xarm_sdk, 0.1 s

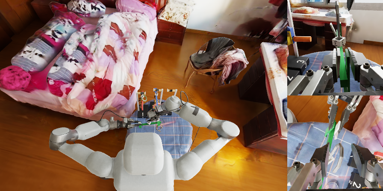R 379 -14 343, 3 54 -84, 91 33 25, 37. L 368 40 272, 10 -99 -11, -99 -11 10, 17. Camera -100 -13 1442, 53 2 -84, 2 -100 -1
right.set_servo_cartesian([378.7, -13.7, 343.3, 163.6, -29.0, 118.2])
right.set_gripper_position(312)
left.set_servo_cartesian([367.8, 39.6, 272.5, 138.1, -81.2, -42.0])
left.set_gripper_position(146)

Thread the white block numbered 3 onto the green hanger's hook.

right.set_servo_cartesian([379.8, -22.7, 352.6, 163.8, -28.7, 117.8])
right.set_gripper_position(323)
left.set_servo_cartesian([367.2, 39.0, 274.1, 137.9, -81.4, -42.0])
left.set_gripper_position(0)
